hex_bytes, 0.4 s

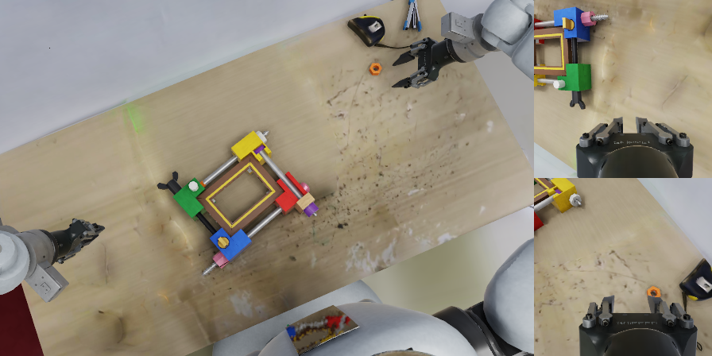R 292 1141 495, -51 86 3, 8 1 100, 51. L -345 1102 132, 25 93 28, -68 37 -63, 20. Camera 1239, 0 98 22, 100 0 0

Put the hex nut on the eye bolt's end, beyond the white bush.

7D07E58506DF7F147F7E6800800800800800800CD9
